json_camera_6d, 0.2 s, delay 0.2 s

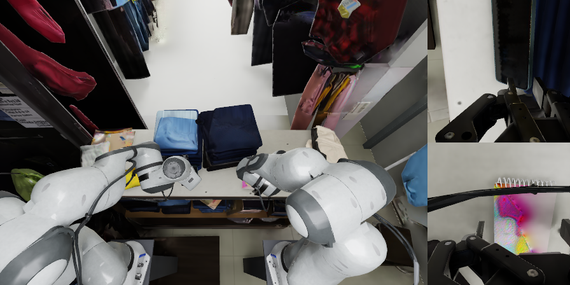R 209 211 1104, -17 46 87, -15 86 -48, 88. L -127 132 1011, 0 15 99, -2 -99 15, 27. Camera 1081, -1 -48 -88
{"right": {"position": [0.209, 0.211, 1.104], "rotation": [0.974, 0.212, 0.075, -0.152, 0.865, -0.479], "gripper": 0.088}, "left": {"position": [-0.127, 0.132, 1.011], "rotation": [-1.000, 0.017, -0.007, -0.018, -0.989, 0.148], "gripper": 0.027}}

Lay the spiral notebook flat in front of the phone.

{"right": {"position": [0.209, 0.211, 1.104], "rotation": [0.975, 0.211, 0.075, -0.151, 0.865, -0.478], "gripper": 0.088}, "left": {"position": [-0.128, 0.134, 0.996], "rotation": [-1.000, 0.019, -0.006, -0.019, -0.978, 0.209], "gripper": 0.027}}
